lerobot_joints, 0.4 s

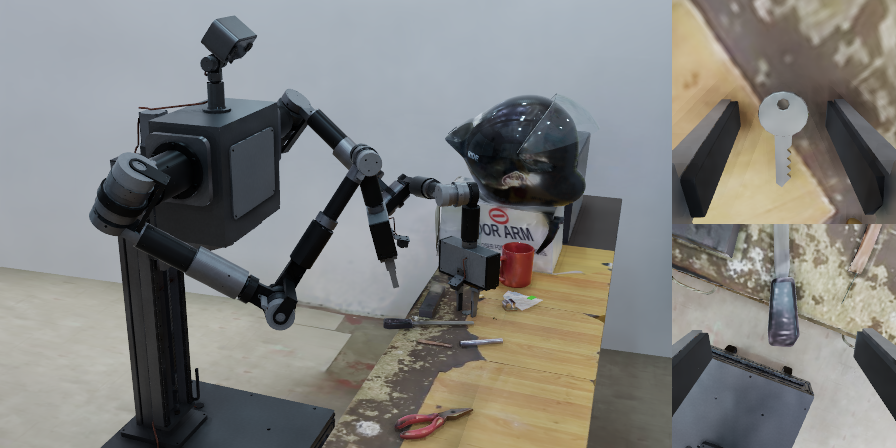R joints 146 -110 -109 -89 5 132 10, 520 -38 131, 24 10 -97, 37 -93 -1, 61. L joints -144 -99 146 -64 -38 102 65, 666 94 12, 2 -1 -100, -86 51 -2, 38. Torso joints 492. Base. Camera 982 -1623 857, -33 88 -34, 93 36 0
{"right_j1.pos": 146.2, "right_j2.pos": -110.1, "right_j3.pos": -109.1, "right_j4.pos": -88.6, "right_j5.pos": 5.4, "right_j6.pos": 131.9, "right_j7.pos": 10.1, "right_grip.pos": 75, "left_j1.pos": -143.6, "left_j2.pos": -99.1, "left_j3.pos": 145.8, "left_j4.pos": -64.2, "left_j5.pos": -38.2, "left_j6.pos": 102.0, "left_j7.pos": 65.2, "left_grip.pos": 46, "t1.pos": 492.1, "forward.pos": 0.0, "left.pos": 0.0, "turn_left.pos": 0.0}

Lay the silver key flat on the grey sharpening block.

{"right_j1.pos": 146.2, "right_j2.pos": -110.1, "right_j3.pos": -109.1, "right_j4.pos": -88.6, "right_j5.pos": 5.4, "right_j6.pos": 131.9, "right_j7.pos": 10.1, "right_grip.pos": 73, "left_j1.pos": -143.7, "left_j2.pos": -99.2, "left_j3.pos": 145.6, "left_j4.pos": -63.8, "left_j5.pos": -38.6, "left_j6.pos": 102.3, "left_j7.pos": 65.4, "left_grip.pos": 32, "t1.pos": 492.1, "forward.pos": 0.0, "left.pos": 0.0, "turn_left.pos": 0.1}
